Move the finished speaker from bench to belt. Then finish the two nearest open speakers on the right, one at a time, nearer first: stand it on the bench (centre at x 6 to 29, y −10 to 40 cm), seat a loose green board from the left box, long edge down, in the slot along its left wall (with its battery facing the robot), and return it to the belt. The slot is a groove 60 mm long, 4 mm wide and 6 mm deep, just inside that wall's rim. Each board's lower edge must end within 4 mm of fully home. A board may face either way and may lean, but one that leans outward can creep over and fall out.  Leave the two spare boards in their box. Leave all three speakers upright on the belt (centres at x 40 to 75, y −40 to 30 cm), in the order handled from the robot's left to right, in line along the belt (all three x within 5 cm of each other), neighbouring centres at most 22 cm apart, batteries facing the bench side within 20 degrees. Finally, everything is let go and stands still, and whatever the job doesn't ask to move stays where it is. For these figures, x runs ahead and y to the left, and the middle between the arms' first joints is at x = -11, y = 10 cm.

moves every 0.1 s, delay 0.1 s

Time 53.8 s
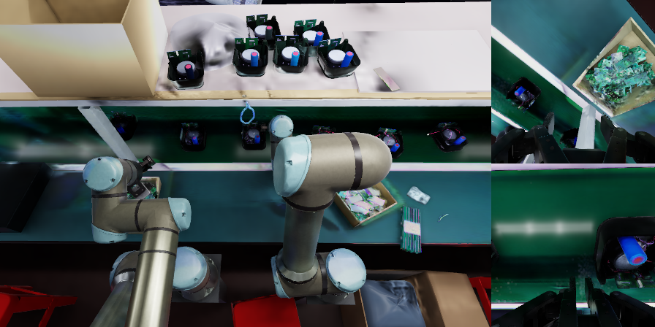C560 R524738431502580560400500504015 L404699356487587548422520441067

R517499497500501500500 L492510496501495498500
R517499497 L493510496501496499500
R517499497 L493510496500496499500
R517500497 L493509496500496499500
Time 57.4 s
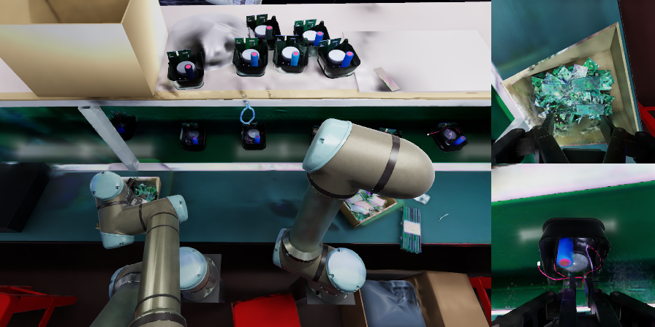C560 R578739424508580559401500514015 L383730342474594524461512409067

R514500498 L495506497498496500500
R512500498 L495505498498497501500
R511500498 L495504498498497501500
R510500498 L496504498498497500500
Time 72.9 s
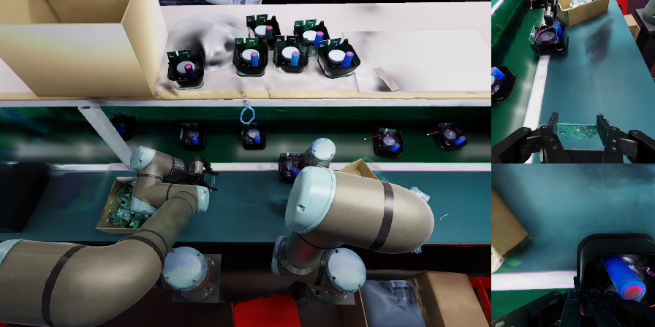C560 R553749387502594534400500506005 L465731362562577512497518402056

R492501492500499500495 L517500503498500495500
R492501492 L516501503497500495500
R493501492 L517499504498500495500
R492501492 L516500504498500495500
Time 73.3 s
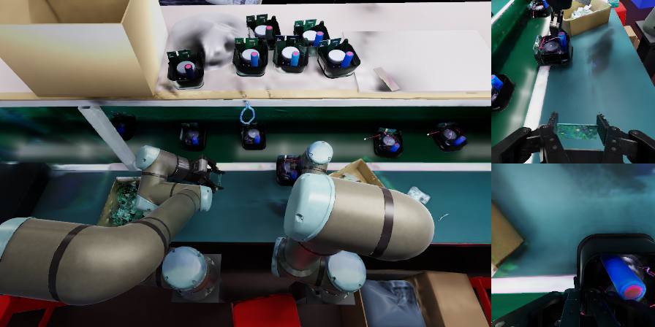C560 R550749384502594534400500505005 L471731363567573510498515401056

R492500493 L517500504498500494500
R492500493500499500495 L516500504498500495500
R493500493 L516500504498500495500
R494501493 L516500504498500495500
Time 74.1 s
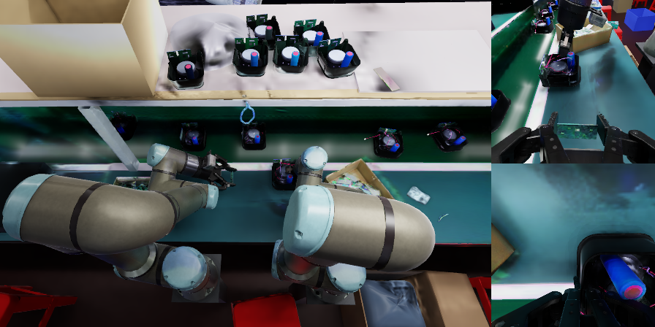C560 R546749380501594534400500504005 L482731366576564506499510401056

R494501493 L516500504498500495500
R494500494 L516500504497500495500
R495501495 L516501503497500495500
R496501496 L516500504497500495500
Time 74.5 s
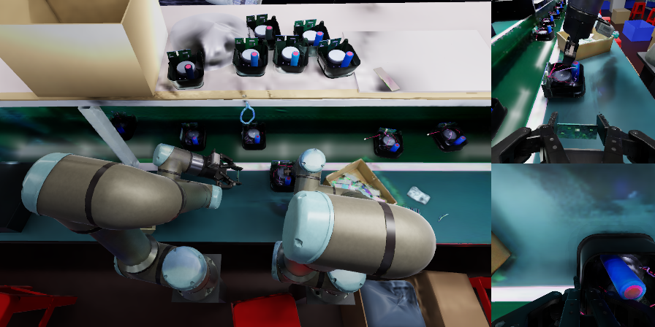C560 R544749378501594534400500504005 L488731367580560504500507400056

R497501496 L516500504498500495500
R497501496 L517500504498501495500
R498501497 L517501503498501495500
R497501497 L517501504497501495500
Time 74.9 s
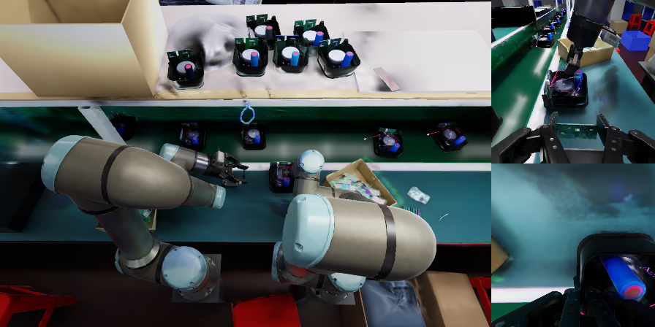C560 R542749377501594534400500504005 L494731369584554502499504400056

R497501497 L516501504497500495500
R497501497 L516501504497500495500
R497502496 L516503503498500496500
R497501496 L515504502498501497500
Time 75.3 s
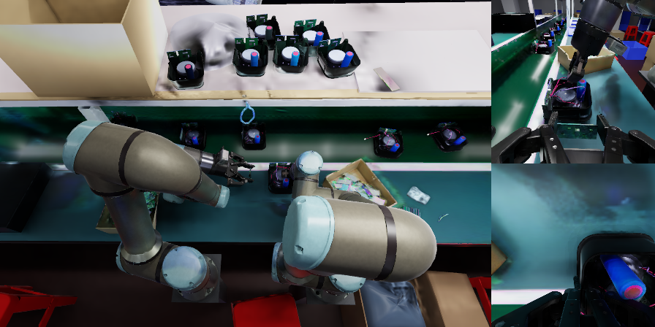C560 R541749376501594534400500504005 L500732370587549500499501400056

R497502496500499500495 L514505502
R497501497 L512505502499500498500
R497502497 L511505502
R497502497 L508504501499500498500
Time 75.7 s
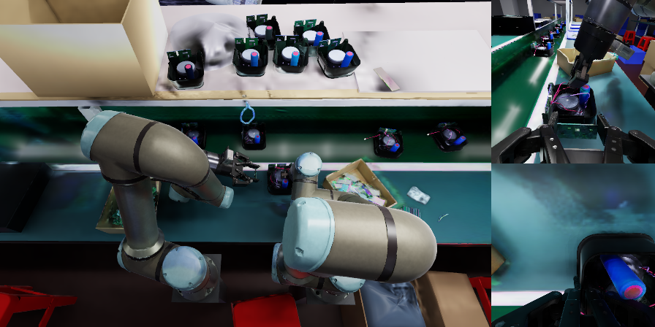C560 R540750375501594534400500503005 L505734371588547499499500400056

R498503497 L507503501
R498504497 L507504501
R498505497 L507505500
R498505497 L506505500
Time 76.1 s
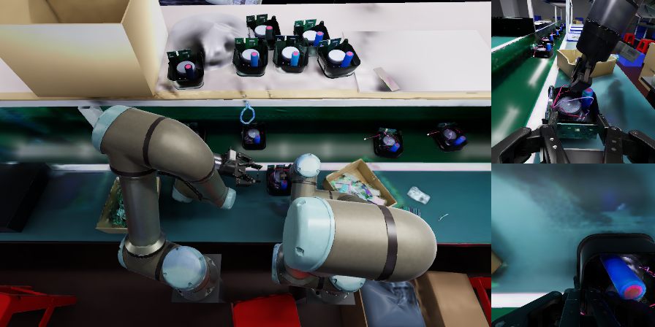C560 R540750374501594534400500503005 L507735371589545498498499400056

R498504497 L505505500
R498503497 L505504501
R498503497 L505504501
R498503498 L504503501
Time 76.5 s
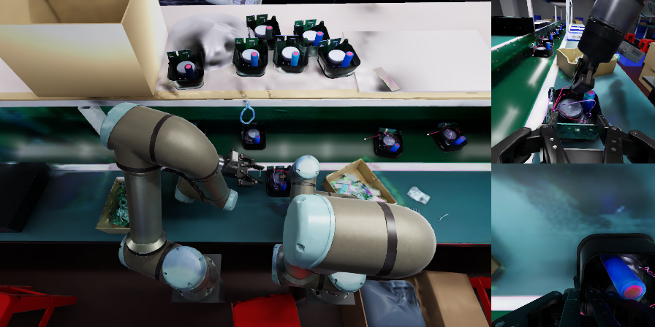C560 R539751374501594534400500503005 L509737371589545498498499400056

R499504498 L503503500
R499503499 L503503501
R500503499 L503503501
R500503499 L503503501
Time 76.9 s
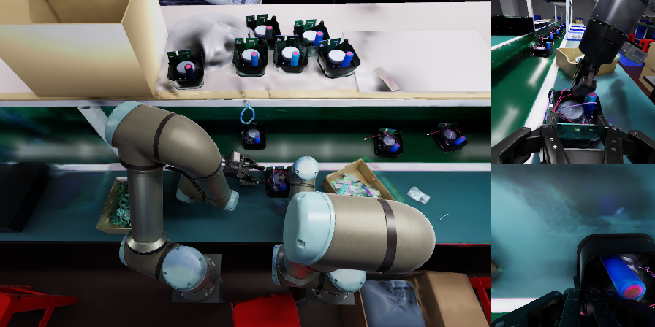C560 R539752373501594534400500503005 L510738371589545498498499400056

R500503499 L502502500
R500503499 L502502500
R500503499 L502502500
R500503499 L502503500
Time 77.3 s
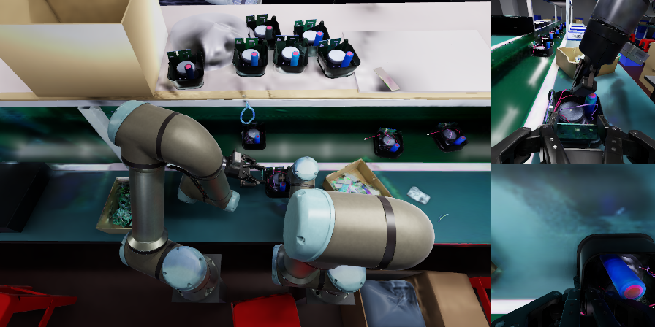C560 R539753374501594534400500503005 L511738371589545498498499400056

R500503498 L502502501
R500502499 L502502501
R500503499 L503502501
R500503499 L503503500
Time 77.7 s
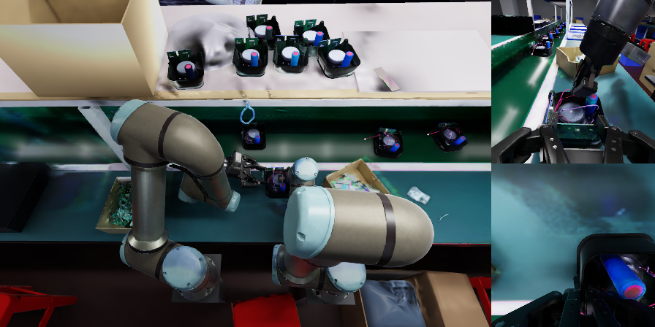C560 R539754373501594534400500503005 L512739371589545498498499400056

R500503499 L502502500
R500502499 L502502501
hold
hold
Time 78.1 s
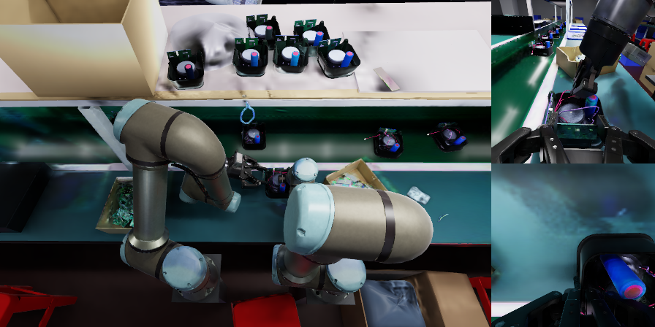C560 R539754373501594534400500503005 L513740371589545498498499400056

hold
hold
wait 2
R500501499500499500514
R500500499500499500509
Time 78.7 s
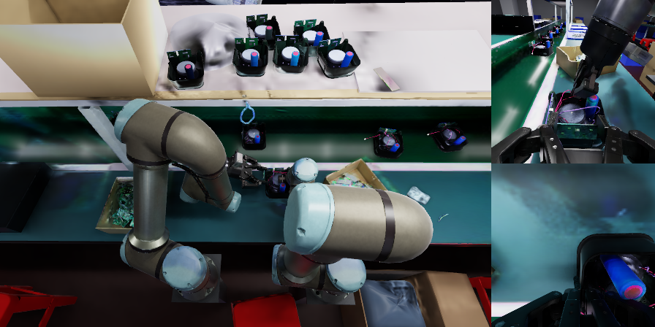C560 R539754373501594534400500503005 L513740371589545498498499400056

R500500500500500500509
hold
hold
hold
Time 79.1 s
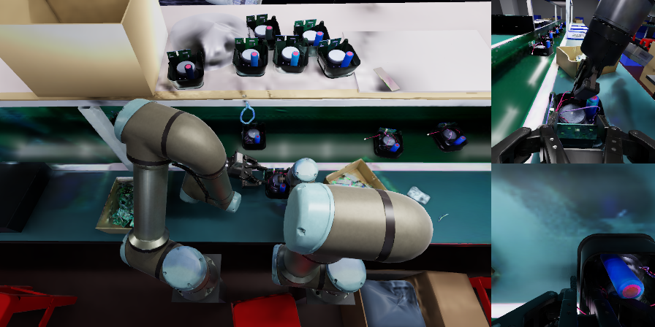C560 R539754373501594534400500503013 L513740372589545498498499400056

hold
L500501500
L501501500
L502502500
L502502500
L502503500
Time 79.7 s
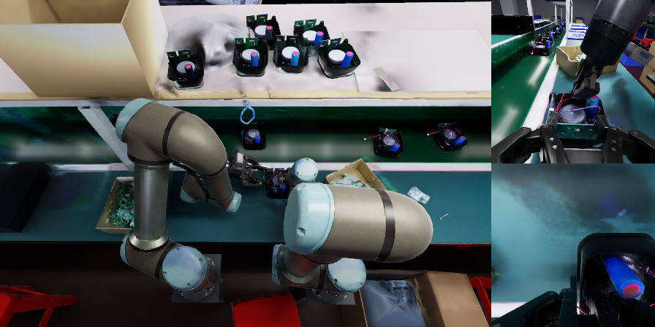C560 R539754373501594534400500503013 L513740372589545498498499400056

L502502500500501500500
L502502500
L501502500
L501502500
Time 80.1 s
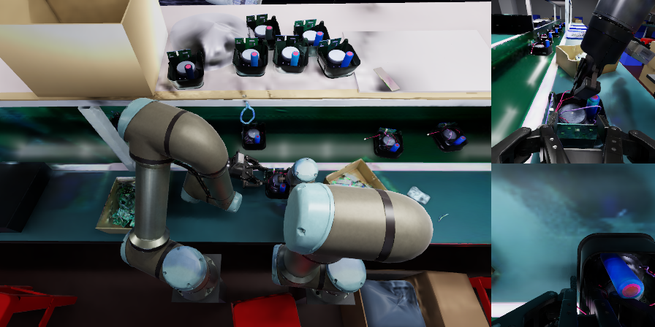C560 R539754373501594534400500503013 L514741372589545498498499400056

L502502500
L502502500500501500500
L502502500
L502503500
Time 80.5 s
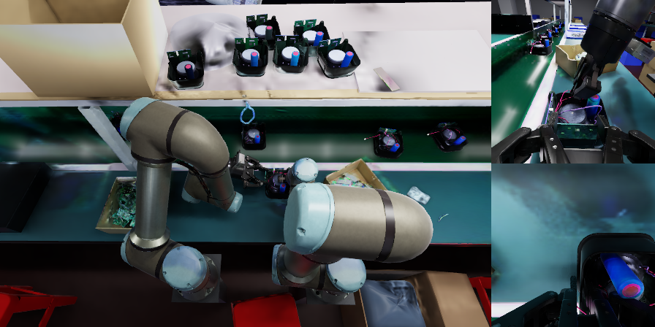C560 R539754373501594534400500503013 L515742372589545497497499400056

L502502500
L502503500
L501502500500501500500
L502503500
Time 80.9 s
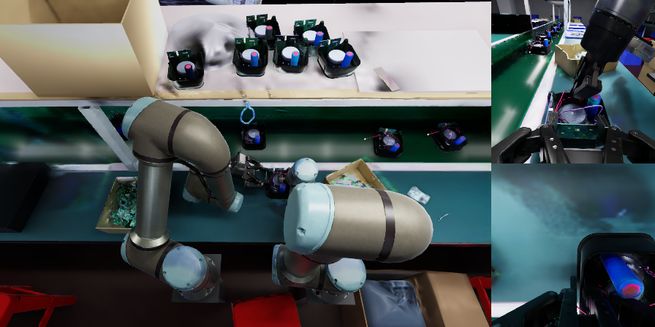C560 R539754373501594534400500503013 L515742372589545497497499400056

hold
L501502500
hold
L501503500
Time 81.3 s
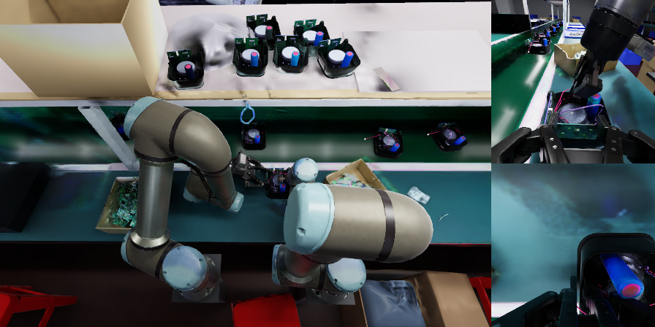C560 R539754373501594534400500503013 L516743372589545496496499400056

L501502500
L502503500
L501502500
L501503500
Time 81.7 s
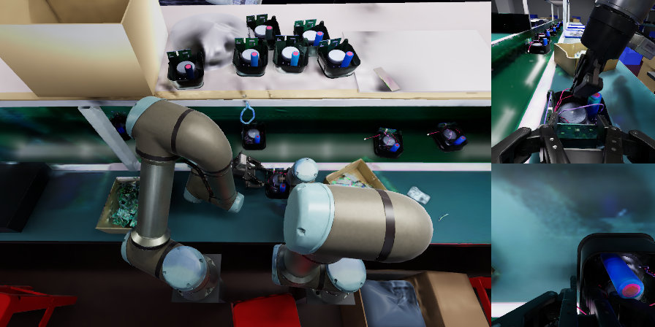C560 R539754373501594534400500503013 L516744372589545496496499400056

L501503500500500501500
L501503500
L501502499
L501501499
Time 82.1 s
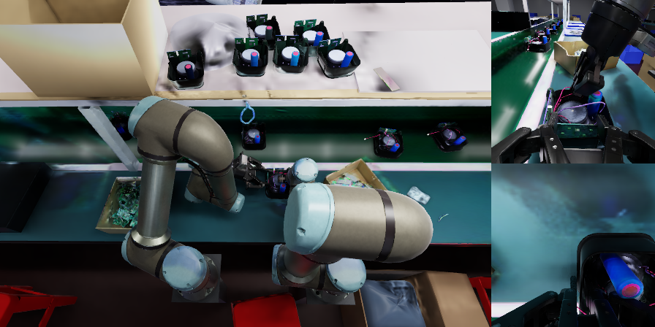C560 R539754373501594534400500503013 L517745372589546496496499400056

L500502499
L500504500500500501500
L499504500
L499503500
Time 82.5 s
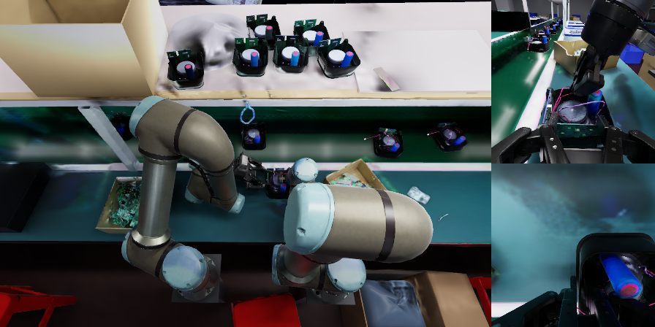C560 R539754373501594534400500503013 L517746372588547496496499400056

hold
hold
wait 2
L500501500499500501509
L500501500499500501509
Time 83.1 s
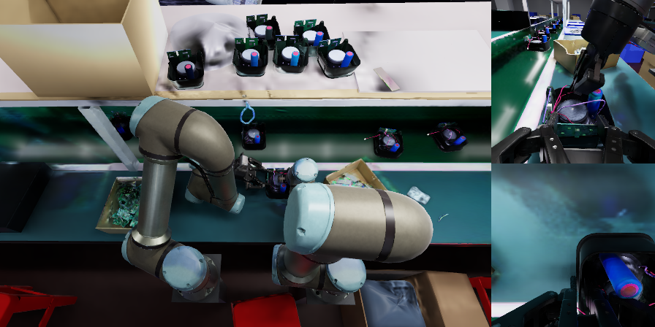C560 R539754373501594534400500503013 L517746372588547496496499400056

L500501500500500501509
hold
hold
hold
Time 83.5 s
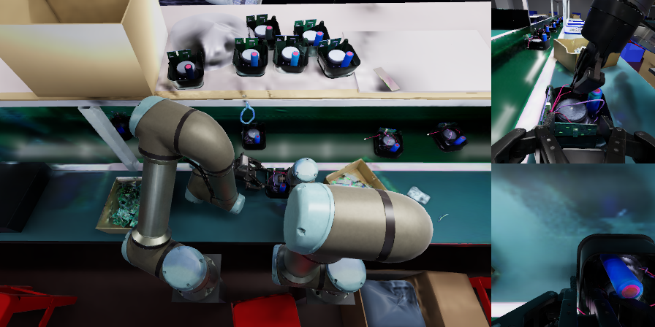C560 R539754373501594534400500503013 L517746372588547496496499400065

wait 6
L492489500
L485478501
L475461502
L471455502
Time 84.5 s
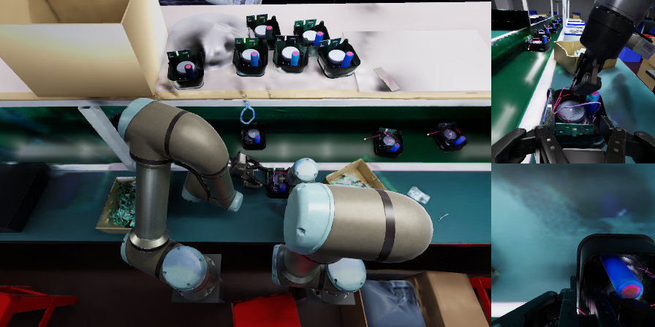C560 R539754373501594534400500503013 L513741372588548496496499400065

L479467501
L491486501
hold
hold
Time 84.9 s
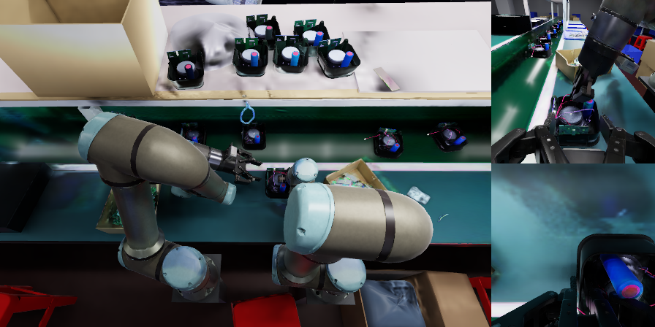C560 R539754373501594534400500503013 L507731372588548496496499400065

R500500499500500500486
R500500499500500500486
R500500499500500500488
hold
